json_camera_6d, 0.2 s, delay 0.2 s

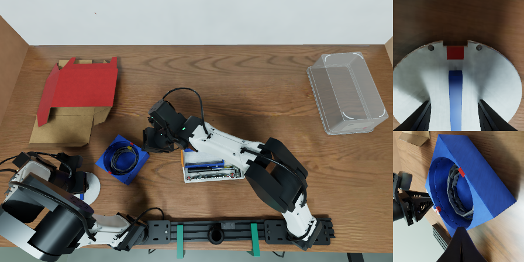R -174 57 756, -74 35 58, 66 20 73, 0. L -402 196 792, 2 38 93, 99 -14 3, 43. Camera 820, -2 -37 -93
{"right": {"position": [-0.174, 0.057, 0.756], "rotation": [-0.139, -0.916, 0.375, 0.659, 0.197, 0.726], "gripper": 0.000}, "left": {"position": [-0.402, 0.196, 0.792], "rotation": [-0.147, -0.915, 0.375, 0.989, -0.145, 0.035], "gripper": 0.043}}

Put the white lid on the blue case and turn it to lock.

{"right": {"position": [-0.174, 0.057, 0.756], "rotation": [-0.139, -0.916, 0.375, 0.659, 0.197, 0.726], "gripper": 0.000}, "left": {"position": [-0.402, 0.197, 0.793], "rotation": [-0.148, -0.914, 0.377, 0.989, -0.147, 0.033], "gripper": 0.037}}
